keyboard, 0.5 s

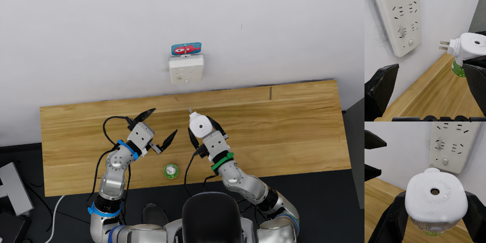R 44 1242 276, -51 21 84, 84 -7 53, 55. L -53 1220 280, 68 23 70, 71 3 -71, 78. Camera 1481, 0 97 22, 100 0 0

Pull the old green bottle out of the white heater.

R> d4 r1 s17 i3 q9 l3 x41 L> d15 f33 s45 i5 q3 l2
